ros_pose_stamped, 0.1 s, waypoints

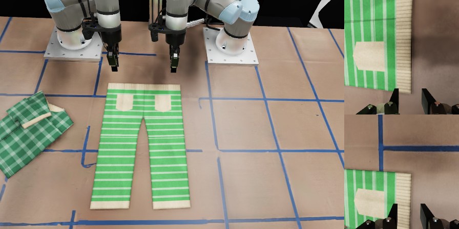R 225 -158 88, 30 0 -95, -95 -1 -30, 32. L 225 77 90, 30 0 -95, -95 0 -30, 32. Camera 860 6 810, -50 7 -86, 3 100 7
right_pose: {position: {x: 0.2250, y: -0.1584, z: 0.0884}, orientation: {x: -0.701, y: 0.697, z: -0.108, w: 0.108}}
right_gripper: {position: 0.0320}
left_pose: {position: {x: 0.2248, y: 0.0769, z: 0.0901}, orientation: {x: -0.700, y: 0.698, z: -0.107, w: 0.108}}
left_gripper: {position: 0.0321}

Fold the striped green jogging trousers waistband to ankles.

right_pose: {position: {x: 0.2239, y: -0.1583, z: 0.1069}, orientation: {x: -0.700, y: 0.697, z: -0.109, w: 0.111}}
right_gripper: {position: 0.0322}
left_pose: {position: {x: 0.2235, y: 0.0756, z: 0.1084}, orientation: {x: -0.700, y: 0.695, z: -0.113, w: 0.116}}
left_gripper: {position: 0.0322}
